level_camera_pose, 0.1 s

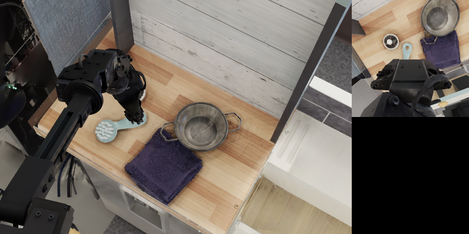R -80 735 352, 11 99 10, 55 3 -84, 43. Camera 849, 0 91 41, 100 0 0
R480684338511599510555503416043

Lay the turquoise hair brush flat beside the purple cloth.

R478689338511599508552502415042
